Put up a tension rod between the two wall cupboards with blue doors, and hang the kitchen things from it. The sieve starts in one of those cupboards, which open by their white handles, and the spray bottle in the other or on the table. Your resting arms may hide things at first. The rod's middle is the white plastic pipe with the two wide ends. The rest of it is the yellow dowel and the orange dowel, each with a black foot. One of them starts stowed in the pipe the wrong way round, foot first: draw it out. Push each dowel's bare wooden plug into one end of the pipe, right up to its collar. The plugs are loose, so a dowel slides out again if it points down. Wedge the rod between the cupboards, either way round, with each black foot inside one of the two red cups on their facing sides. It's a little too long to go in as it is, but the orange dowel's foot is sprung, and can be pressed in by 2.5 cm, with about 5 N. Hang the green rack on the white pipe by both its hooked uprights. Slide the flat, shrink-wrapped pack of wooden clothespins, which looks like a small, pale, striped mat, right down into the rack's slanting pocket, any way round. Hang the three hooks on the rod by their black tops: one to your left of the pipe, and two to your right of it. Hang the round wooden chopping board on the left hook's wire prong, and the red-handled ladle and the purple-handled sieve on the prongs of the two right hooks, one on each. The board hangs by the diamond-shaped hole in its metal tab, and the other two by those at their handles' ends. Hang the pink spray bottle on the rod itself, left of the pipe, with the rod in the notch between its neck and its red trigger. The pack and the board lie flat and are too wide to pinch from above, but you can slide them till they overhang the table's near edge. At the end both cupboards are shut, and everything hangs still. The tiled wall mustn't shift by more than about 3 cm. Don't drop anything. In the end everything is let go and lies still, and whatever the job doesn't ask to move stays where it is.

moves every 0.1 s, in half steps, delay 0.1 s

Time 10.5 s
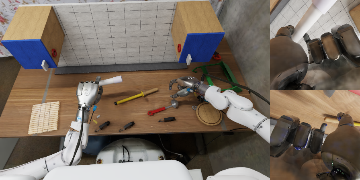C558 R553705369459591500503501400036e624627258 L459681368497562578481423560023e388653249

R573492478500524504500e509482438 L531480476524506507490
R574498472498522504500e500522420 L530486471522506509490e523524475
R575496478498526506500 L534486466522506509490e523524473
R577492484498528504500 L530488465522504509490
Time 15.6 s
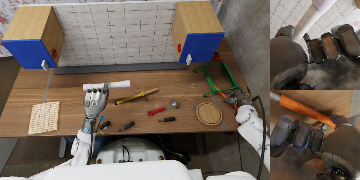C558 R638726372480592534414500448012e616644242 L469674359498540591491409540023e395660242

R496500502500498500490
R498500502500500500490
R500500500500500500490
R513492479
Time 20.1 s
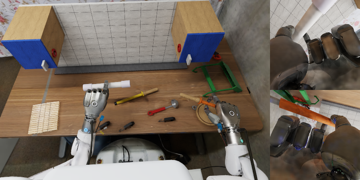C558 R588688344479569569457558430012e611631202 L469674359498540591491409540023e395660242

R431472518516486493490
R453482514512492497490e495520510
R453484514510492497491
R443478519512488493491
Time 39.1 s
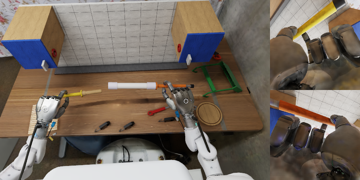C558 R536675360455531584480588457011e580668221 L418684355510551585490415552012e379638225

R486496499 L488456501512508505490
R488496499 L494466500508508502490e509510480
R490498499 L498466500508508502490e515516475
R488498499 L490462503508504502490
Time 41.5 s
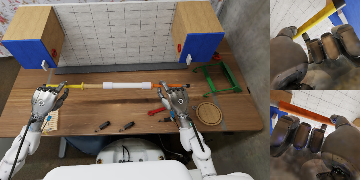C558 R531675360455530584481589459011e576670221 L427669356519540590498409541012e387647219

L560494503
L564498501
L544498500
L536498500e522522497
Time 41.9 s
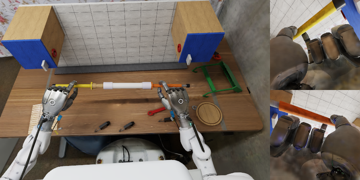C558 R531675360455530585481589459011e576670221 L437669357520539590498409541012e391652219

L536498502e524524495
L536498502
L530496502
L520496501
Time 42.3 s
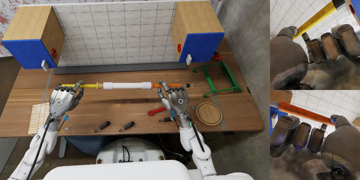C558 R531675360455530585481589459011e576670221 L442670357520539590498409541012e394655218

L516496499
L516498501
L518498501
L518496501
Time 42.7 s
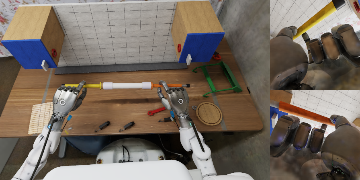C558 R531675360455530584481589459011e576670221 L446670357520539590498409541012e395656218

L518496499
L514496499e514510497
L508496500e512508497
L504496500
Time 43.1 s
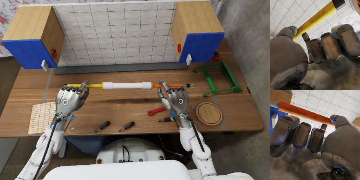C558 R531675360455529585480589459011e576670221 L448670357519539590497409540012e397657218

L504496500
L504498498
L502498498
L502498498
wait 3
R475466515510496499491 L480470507508498498490
R452434532518494497491 L459442514516494497490
R440412541520492497491 L445430517520492497490
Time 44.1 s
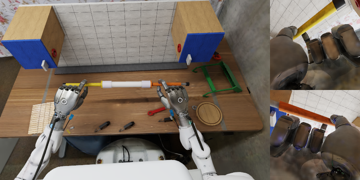C558 R528669363454525585482592464011e575671225 L444664359518534592496407535012e397658219

R438412543520492495491 L445430519520490497490
R438412543520492495491 L445432519520490497490
R436414541520490497491 L445430519520490497490
R459446550512492499491 L466456530512492499490
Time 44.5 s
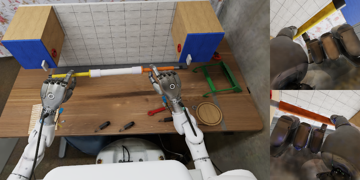C558 R517651371451514586486596476011e573674237 L434650362513520597492403521012e398659221

R481480553504492498491 L490484538504494500490e519524527
R494500548500494498491 L500498536500494500490e523524525
R495500528 L501500522
R495500522 L501500518
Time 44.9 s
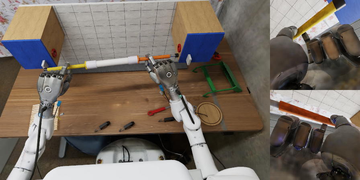C558 R515648380448512585488597478011e573675248 L432648368510518598491402519012e400662225

R495504524498496500491 L501502520
R495502524e510496531 L501500520500498500490
R497502520 L501500516
R495504516500496498491 L501502514
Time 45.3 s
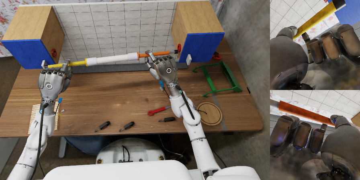C558 R515648384447512584488597478011e574675253 L432647371509518598490402519012e401663228

R495504516 L501502512498498500490e514510507
R495504516 L501502512e516512505
R495502514 L501498512500498500490
R495502510 L501498510
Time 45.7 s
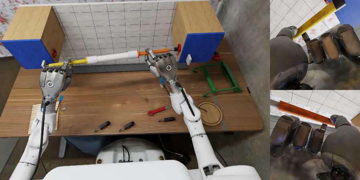C558 R515648387446512583488597478011e574674256 L433647373508518598490402519012e402664229

R496504504 L500502506
R496506500 L500504502
R496504498
R496504500
R496504500
R496504500
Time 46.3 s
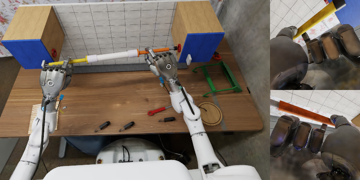C558 R515648388446513583488597478011e574674257 L432647374507519598490402519012e403665230

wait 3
R502498500 L504500502
R506496502500502500491 L504500504
R510498503 L508500504
R512498503 L510500503
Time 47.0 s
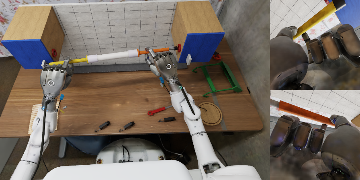C558 R515648388446513583488597478011e575674257 L433647375507518598490402519012e403665230

R512498501 L512502503
R514498501 L512500503
R516498501 L514500501
R518498501 L516500501
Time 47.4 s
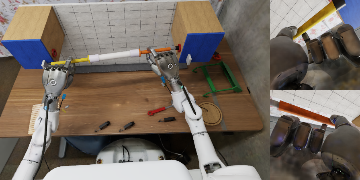C558 R517648389446513583489597478011e576674257 L435648375507518598490402519012e404666231

R520498501 L520498501
R522498503 L520498501
R520498503 L520498501
R520498503 L520498501
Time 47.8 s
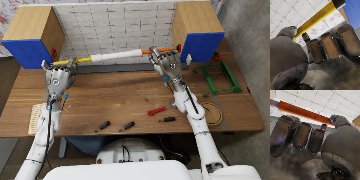C558 R520648389446513583489597477011e577673257 L438648376507519598490402519012e405666231

R520498503 L520498501
R522498503 L520498501
R516498503 L516498501
R510498503 L510498499e512506501
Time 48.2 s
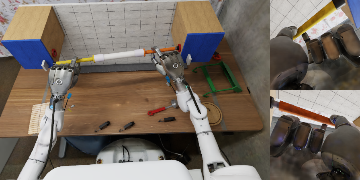C558 R522648389446513583489597477011e578673258 L440648376507519598490402519012e407667232

R508498502 L506498498e510506499
R506498502 L506498498
R506498500 L506498498
R506498500 L506498498
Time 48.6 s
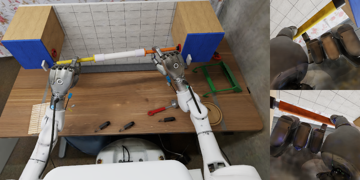C558 R523648389446513583488597478011e578673258 L441648376507519598490402519012e407668233

R504498502 L504500498
R504498500 L504500498
L504500498
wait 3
R500498506500504500491 L499498518500506500490
R497498510500508500491 L496498534500510500490
R496500508500506500491 L492498530500506500490
R496500506500506500491 L493500524500504500490
